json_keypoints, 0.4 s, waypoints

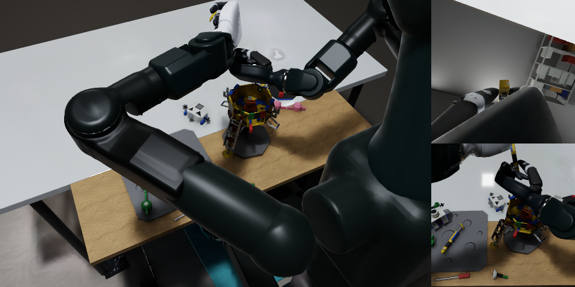R 527 -3 329, 99 2 -11, -5 95 -30, 11, tips -32 66 212, -23 95 206, -28 67 143, -46 80 131, -69 89 130. L 524 49 400, 79 -10 -61, 12 -94 32, 28, tips 7 68 218, 1 117 214, 16 73 153, 34 84 140, 58 94 142. Camera -140 383 901, 56 -28 -78, -45 -89 0
{"right": {"points": [408.2, -5.6, 341.8, 528.3, -17.3, 333.7, 526.6, 12.0, 324.6], "thumb": [-31.8, 66.0, 212.5], "index": [-22.8, 95.1, 205.5], "middle": [-27.9, 66.7, 143.0], "ring": [-45.8, 80.1, 131.0], "little": [-69.2, 89.4, 129.7]}, "left": {"points": [429.3, 61.3, 473.3, 526.8, 26.4, 408.0, 520.9, 71.6, 392.8], "thumb": [7.0, 68.5, 218.4], "index": [1.4, 116.9, 213.7], "middle": [15.7, 73.3, 152.6], "ring": [34.2, 84.0, 140.3], "little": [58.2, 94.3, 142.2]}}

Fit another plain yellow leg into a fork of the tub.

{"right": {"points": [408.6, -4.3, 343.3, 528.4, -11.3, 334.1, 527.4, 7.8, 328.2], "thumb": [-31.7, 65.9, 212.5], "index": [-22.8, 95.2, 205.5]}, "left": {"points": [422.7, 7.8, 449.1, 531.7, -19.0, 400.6, 528.1, 25.9, 390.0], "thumb": [7.0, 68.4, 218.4]}}
